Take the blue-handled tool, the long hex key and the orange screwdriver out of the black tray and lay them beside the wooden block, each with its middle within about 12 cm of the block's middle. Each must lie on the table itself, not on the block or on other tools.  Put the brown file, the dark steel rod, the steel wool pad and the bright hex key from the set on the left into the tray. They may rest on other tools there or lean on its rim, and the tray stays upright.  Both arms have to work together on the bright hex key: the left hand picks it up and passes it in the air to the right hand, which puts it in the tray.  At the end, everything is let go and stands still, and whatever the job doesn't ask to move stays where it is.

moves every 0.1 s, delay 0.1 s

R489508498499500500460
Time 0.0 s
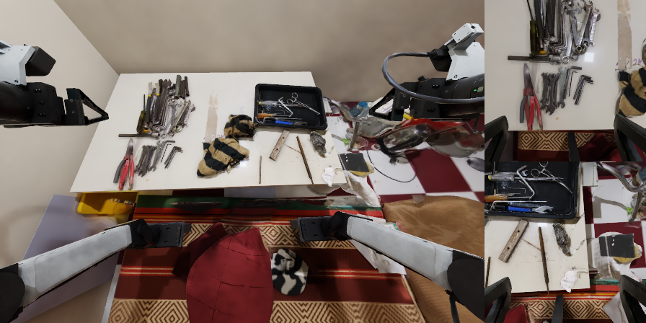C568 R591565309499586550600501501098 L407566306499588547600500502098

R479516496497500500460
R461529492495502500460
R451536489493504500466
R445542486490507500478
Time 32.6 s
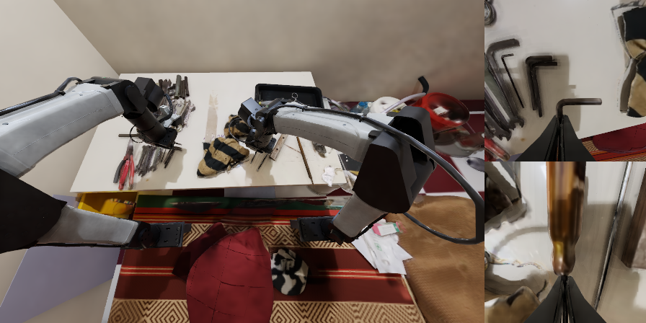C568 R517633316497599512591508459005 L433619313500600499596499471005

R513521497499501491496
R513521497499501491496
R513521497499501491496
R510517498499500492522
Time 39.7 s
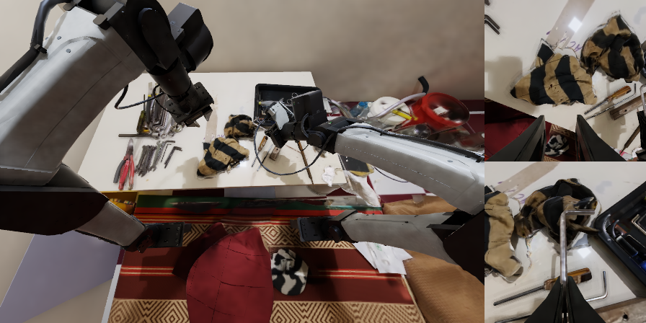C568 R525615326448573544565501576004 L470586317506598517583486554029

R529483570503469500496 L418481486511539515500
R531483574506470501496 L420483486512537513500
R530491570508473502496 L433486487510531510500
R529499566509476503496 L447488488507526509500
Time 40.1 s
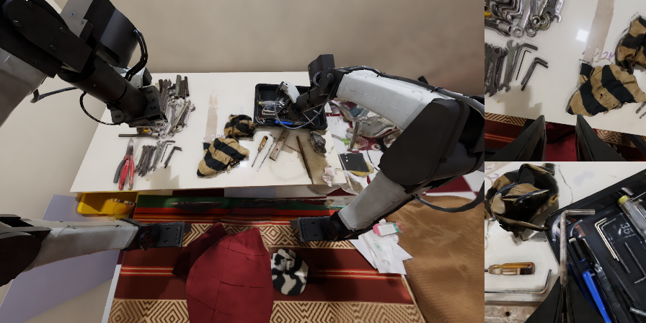C568 R542616351444581520544508589004 L439580312499596527598495520030

R517517546509482504496 L473493493504519505500
R507532529510488504496 L490497497502513502500
R499536511506493504496 L499498499501508500500
R496536502503496504496 L499498499502504499500
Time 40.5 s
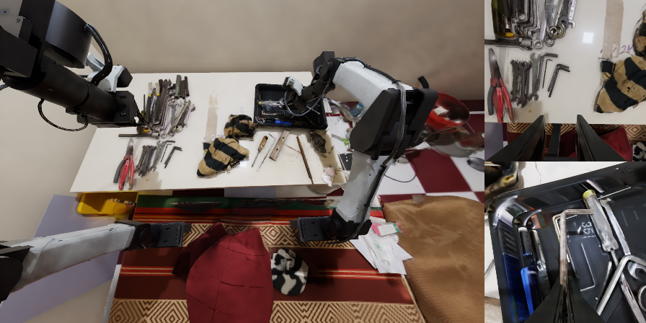C568 R550624366442580516531503595004 L429578310497595531600502505030

R495531497499497504496 L499498500502502498500
R495525495497498504496 L499497499502501498500
R495513497498498504496 L500496499
R495504498499499504496 L500497499
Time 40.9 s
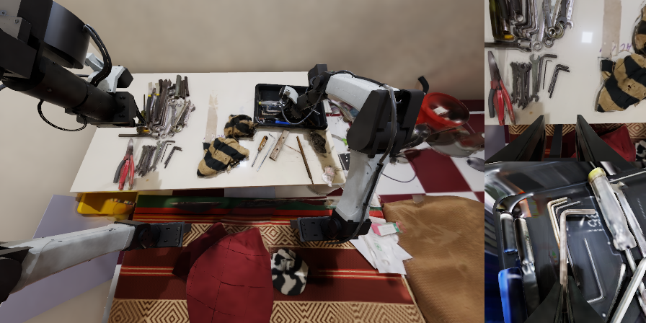C568 R550634366441579517528501596004 L429578310498595531600502502030

R495501499500499504496
R495500498500499504496
R495499498499499504496
R495498498499499504496
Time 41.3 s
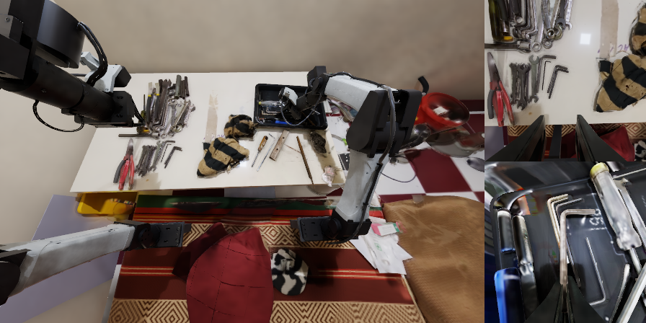C568 R549636366441579516528501596004 L429577310499595533600500501030

R496498499500499503516
R497499500500499502516
R498500500500500501512
hold
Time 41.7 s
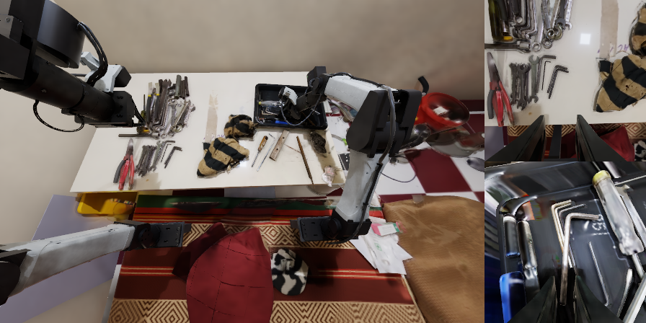C568 R548635366438577516527502596019 L429578310499595533600500501030

hold
hold
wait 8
R501477505503500499500
R501453510506500499500
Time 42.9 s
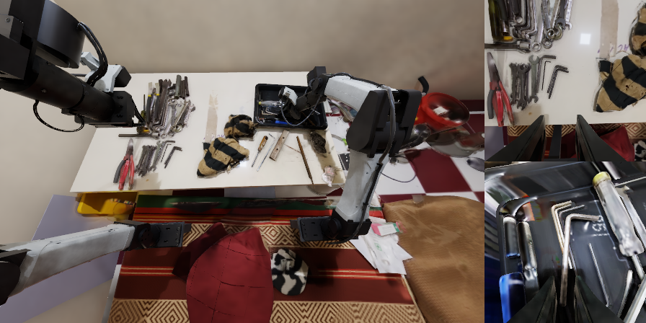C568 R548635366438577516527502596019 L429578310499595533600500501030

R504442508505497485500
R507439507505495472500
R516463494503491460500
R522495481499488452500
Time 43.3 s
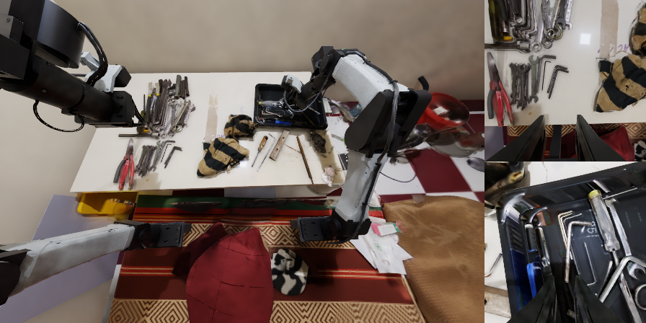C568 R550621365446583512527504596019 L429578310499595533600500501030

R532523469493488453500
R539529467491489456500
R533519477494492469500
R525503490499495481500
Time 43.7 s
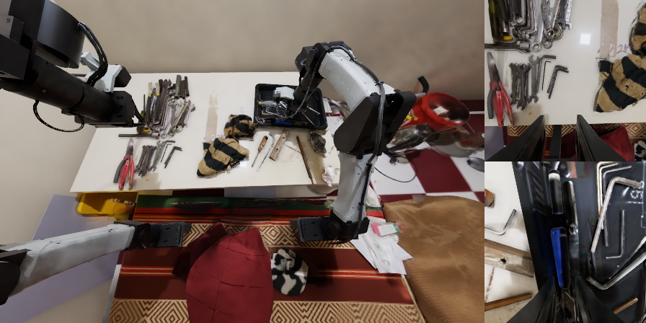C568 R555625354488599497515504599019 L429578310499595533600500501030

R515492500503496490500
R509490500503497494500
R506490500502497496500
R504489500502497497500
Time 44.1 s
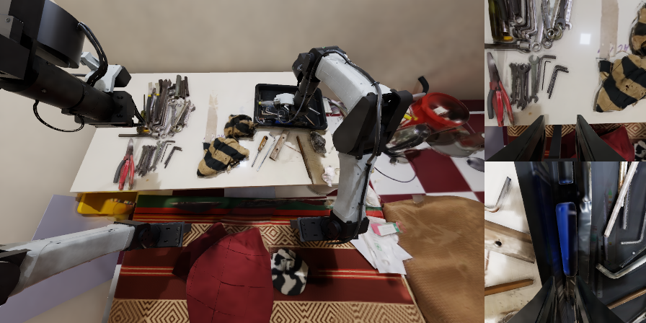C568 R559627352498600496513505599019 L429578310499595533600500501030

R502488501503498498500
R501489502503498499500
R499489502503499500500
R498491502
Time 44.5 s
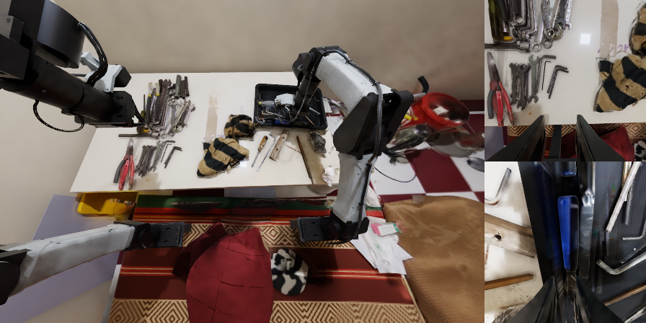C568 R560626352500600496511504599019 L429578310499595533600500501030

R498494501
R499497501
R499498501
hold
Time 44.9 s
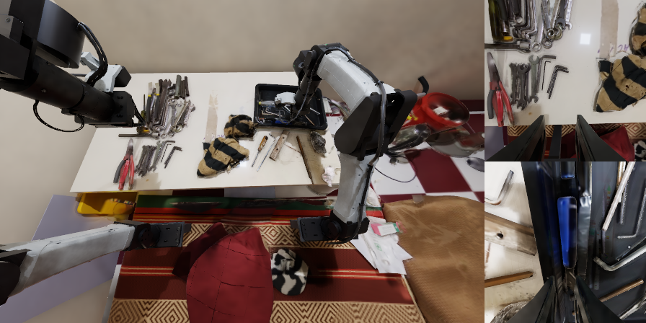C568 R560625352500600497511503599019 L429578310499595533600500501030

hold
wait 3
R502506504500499500500
R504512507
R504520507
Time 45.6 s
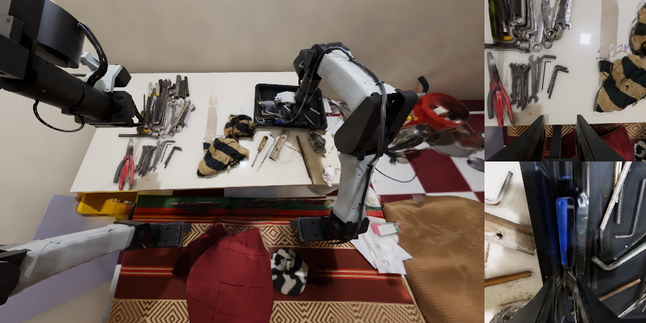C568 R559624353500600498511502599019 L429578310499595533600500501030

R504528504
R503532500497499499500
R504534493494499499500
R504529492494499499500
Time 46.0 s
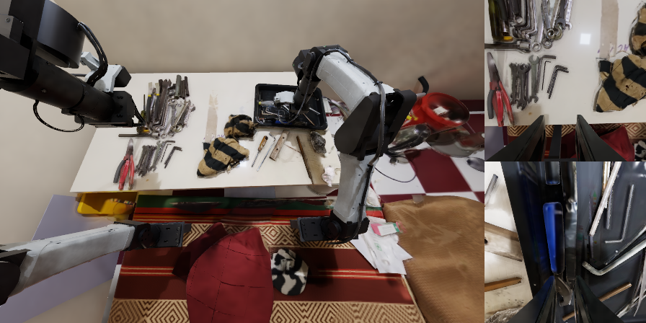C568 R559626355499600502509498600019 L429578310499595533600500501030

R504524491495500499500
R504523491495500499500
R504521491496500499500
R504518494497500499500
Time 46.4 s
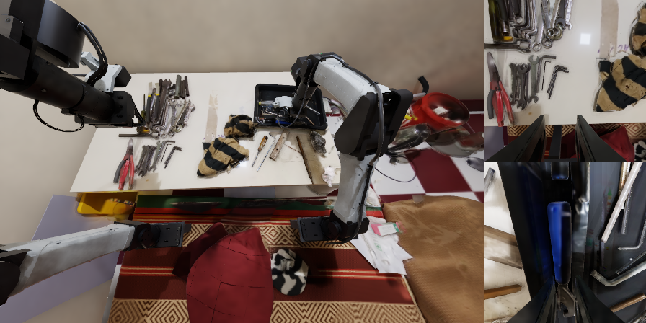C568 R559631354500600500509500600019 L429578310499595533600500501030

R504517495497500499500
R504515497
R504517498
R504516497497500499500
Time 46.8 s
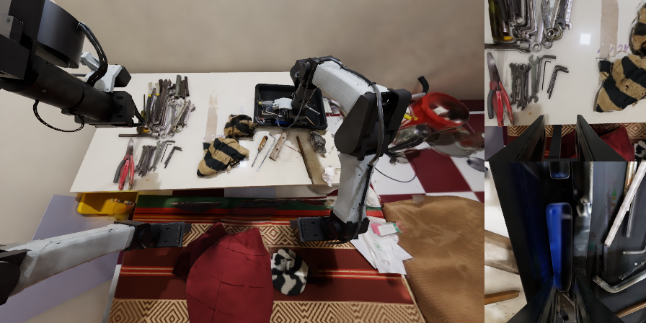C568 R559633354500600500509500600019 L429578310499595533600500501030

R504516496496500499500
R504516496496500499500
R504516496496500500500
R504516496496500500500
R504516496496500499500
R503516495496500499500
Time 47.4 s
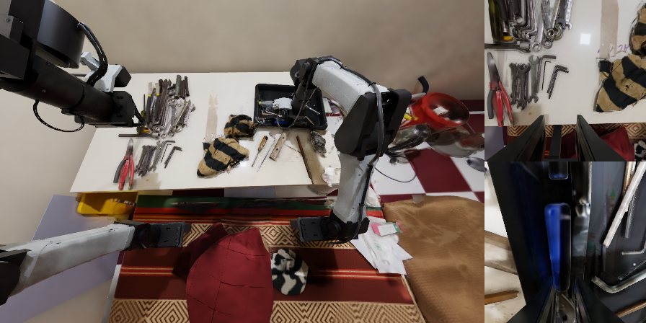C568 R559633354500600500508500600019 L429578310499595533600500501030

R503516496497501499500
R502514496497501499500
R502509497
R501504498
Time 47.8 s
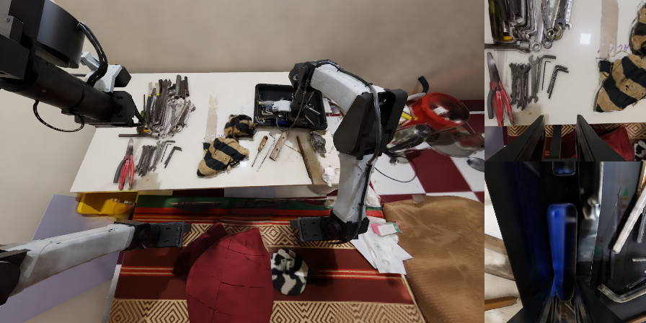C568 R559636353500600498508502600019 L429578310499595533600500501030

R501504498
R501504499
R501504498
R501504499
R501504498
R501504499
R501504499
R501504499499500500480
R501504499499500500480
R501504498499500500484
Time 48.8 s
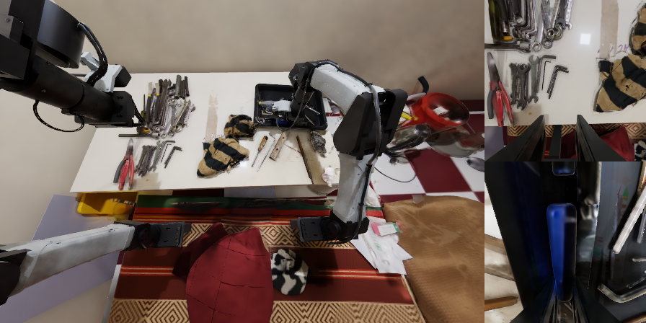C568 R559636353500600498508502600016 L429578310499595533600500501030

R501503498499500500484
R501503498499500500484
R501503498
R501503498
R501503498
R501503498
R501503498
R501503499
R501503498
R501503498
R500484504502500501490
R500464511505500501490
R499445511508501502490
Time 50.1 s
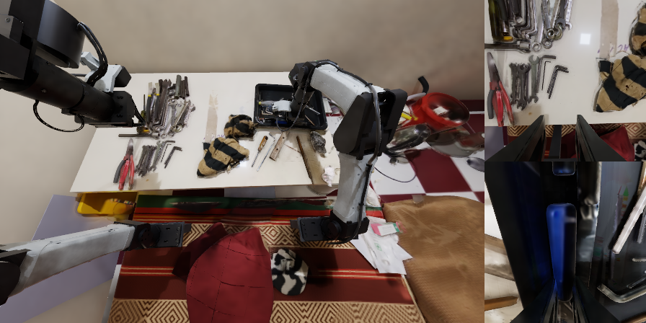C568 R559635353500600497508503600016 L429578310499595533600500501030

R497428511513502503490
R494437495512518503490
R493446478510534503490
R492455466508547503490
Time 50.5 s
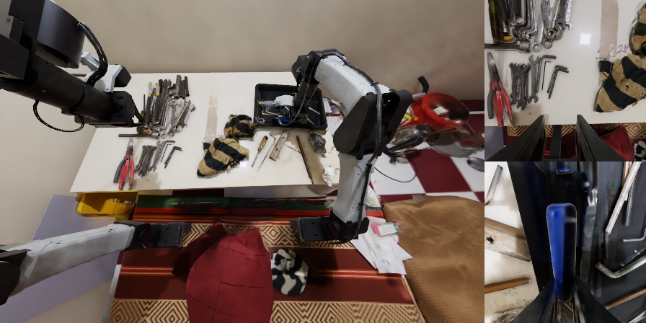C568 R560628351501600496517504599016 L429578310499595533600500501030

R490464464507553503490
R488472465506556503490
R488475466505557502490
R489474470506558502490
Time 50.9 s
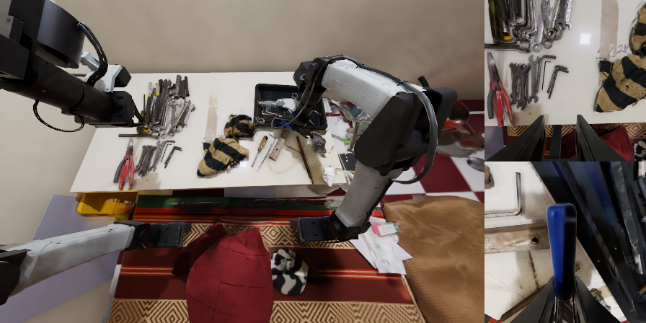C568 R559625336501600494562504578016 L429578310499595533600500501030

R488471473508559502490
R488470474509559502490
R488470474509559502490
R487472472509559502490
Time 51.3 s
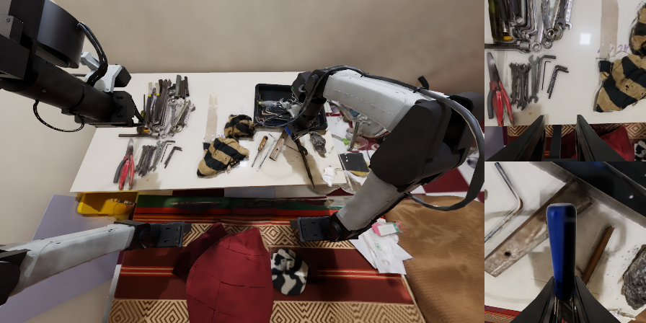C568 R557625325502600492595501533016 L429578310499595533600500501030

R487474471508559502490
R487480468508558502490
R487486468508557502490
R488504476508541502490
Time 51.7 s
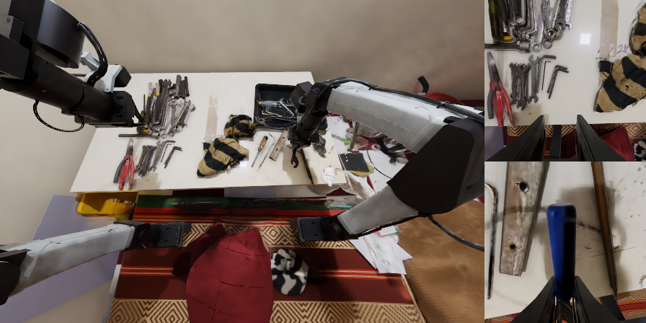C568 R554625313502600493597496477016 L429578310499595533600500501030

R489519486508526503490
R492524494506513503490
R494522498505507503490
R493513504505503503490
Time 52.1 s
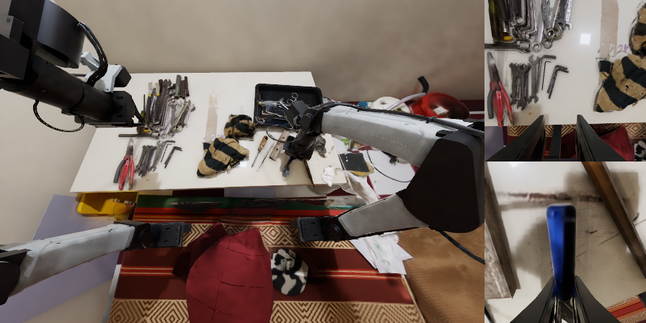C568 R553635307502600495588496452016 L429578310499595533600500501030

R493508503504501503490
R493501503503500502490
R494501503503500502490
R494501503502500502490
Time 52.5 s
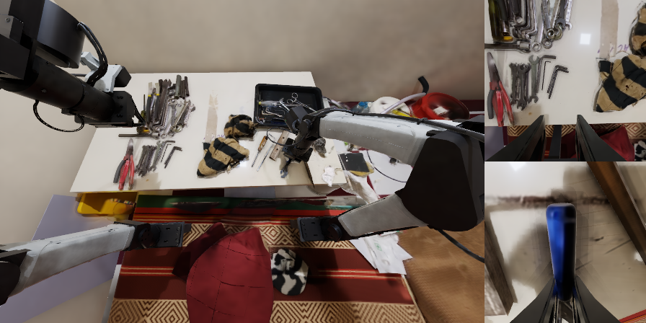C568 R553639307501600498587498450016 L429578310499595533600500501030

R493500503502500502490
R494500503502500502490
R493500503502500502490
R493500503502500502518
R494500503502500502518
R494500503502500502514
R493493503503500503500
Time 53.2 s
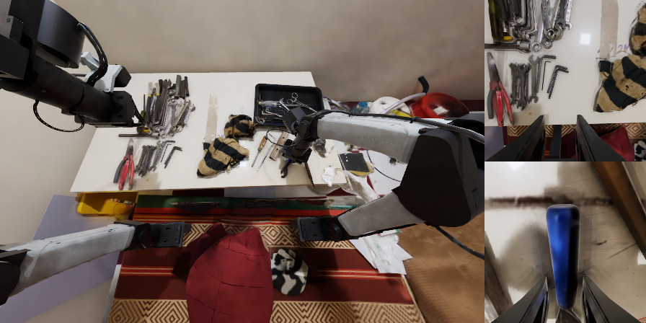C568 R553641307502600497586497450032 L429578310499595533600500501030

R493493503503499503500
R493493503503499503500
R493493503503499503500
R493493503503499503500
R493493503503499503500
R493493503503499503500
R493493503503499503500
R493493503503499503500
R493493503503499503500
R493493503503499503500
R491474510507499504500
R488454517510499505500
R487438519511495506500
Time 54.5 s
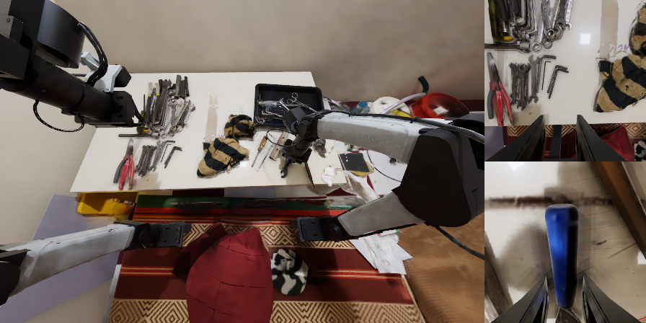C568 R553641307502600497586497449033 L429578310499595533600500501030

R486427522512492506500
R505435524510478505500
R523446526508466504500
R546466532506456504500
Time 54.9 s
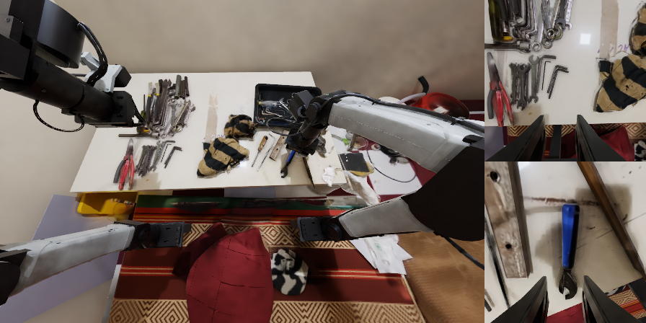C568 R554625310501600498591498458033 L429578310499595533600500501030

R559481537505450503500
R564492536503448502528
R562499533501448501528
R551496530503456502513
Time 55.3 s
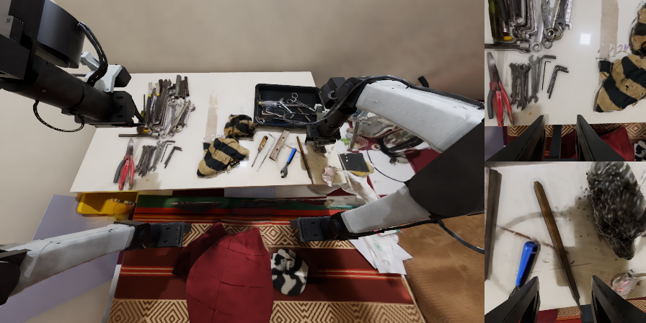C568 R575624319499600496600500493054 L429578310499595533600500501030

R541490529505465502500
R522485522506475501500
R509484516506484501500
R502484511506490500500
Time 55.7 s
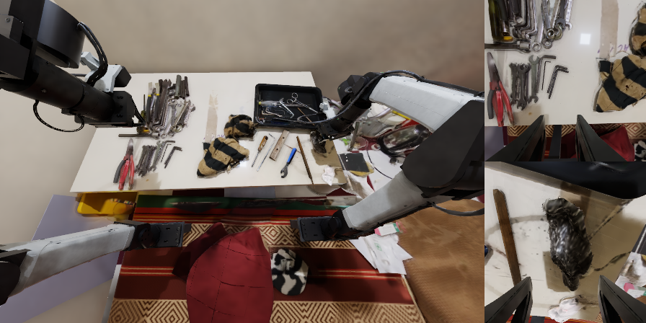C568 R588626324499600495598503522060 L429578310499595533600500501030

R500484510505494500500
R500484510505496500500
R500484510506496500500
R500487508505497500500
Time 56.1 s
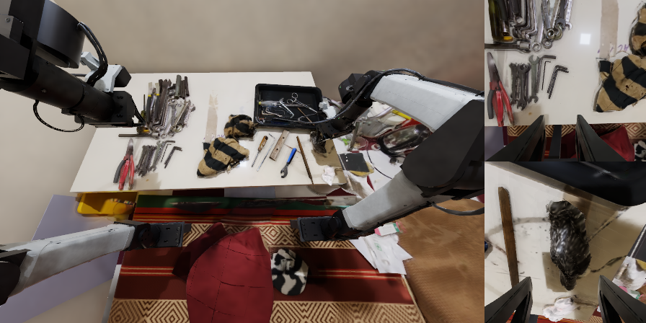C568 R588625325499600495596503527060 L429578310499595533600500501030

R500490504504498500500
R500491504503499500500
R500492502
R500493501
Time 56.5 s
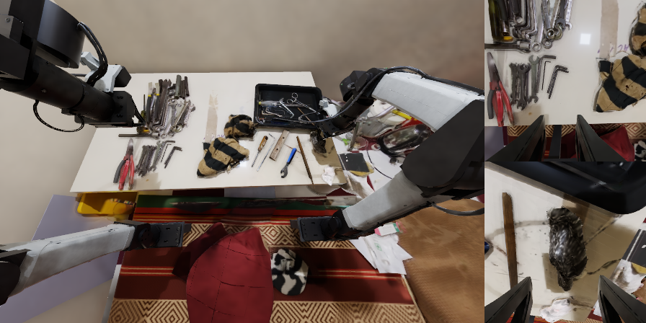C568 R588624326499600497595502530060 L429578310499595533600500501030

R500495500
R500498500
hold
hold
